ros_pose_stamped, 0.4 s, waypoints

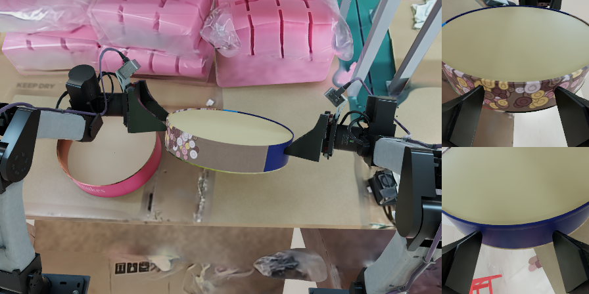R 338 -208 206, 23 95 -18, 58 -29 -76, 87. L 393 102 213, 3 -100 -4, -73 -5 69, 87. Camera -86 -83 987, 47 5 -88, 5 -100 -3
right_pose: {position: {x: 0.3381, y: -0.2078, z: 0.2057}, orientation: {x: -0.750, y: -0.170, z: -0.286, w: 0.571}}
right_gripper: {position: 0.0870}
left_pose: {position: {x: 0.3930, y: 0.1017, z: 0.2127}, orientation: {x: 0.665, y: -0.274, z: 0.285, w: 0.633}}
left_gripper: {position: 0.0870}

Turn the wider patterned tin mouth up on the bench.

right_pose: {position: {x: 0.3576, y: -0.1898, z: 0.2586}, orientation: {x: -0.733, y: -0.079, z: -0.211, w: 0.642}}
left_pose: {position: {x: 0.3844, y: 0.0792, z: 0.2583}, orientation: {x: 0.714, y: -0.146, z: 0.154, w: 0.668}}
